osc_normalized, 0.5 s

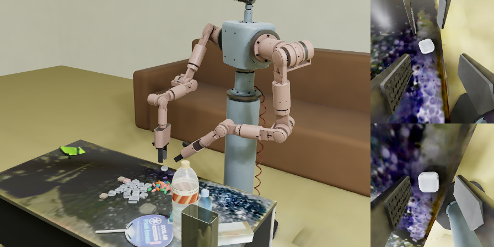R 434 -95 63, 4 6 -100, -60 -80 -7, 50. L 361 -11 95, 43 -63 -65, -83 -56 -1, 52. Camera 939 1679 943, -32 -88 -34, -94 34 0

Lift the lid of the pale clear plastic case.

[0.003, 0.034, -0.037, -0.020, 0.015, 0.002, -0.22, -0.010, 0.026, 0.012, -0.015, -0.008, 0.041, -0.27]
